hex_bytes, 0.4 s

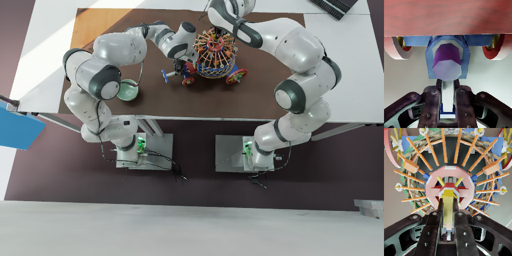R 128 858 718, -3 100 4, 40 4 -91, 14. L -94 1065 625, -24 97 -9, 36 1 -93, 16. Camera 1142, 0 97 25, 100 0 0

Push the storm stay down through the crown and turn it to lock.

8068017DC8007E55DCFEC7F98007E7800800800FF7
